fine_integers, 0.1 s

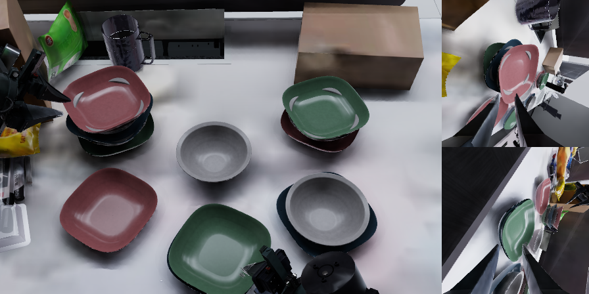R 252 -46 56, 54 58 -61, 45 42 79, 40. L 537 269 130, 34 -62 -71, 37 -61 70, 27. Camera 7 0 708, 60 0 -80, -3 -100 -2
25169,-4639,5616,9890,23775,11879,4018,53734,26883,12968,22891,6254,2233,2748

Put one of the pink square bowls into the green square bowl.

25168,-4641,5605,9876,23786,11882,4030,54071,27160,10965,22874,6224,2465,2892
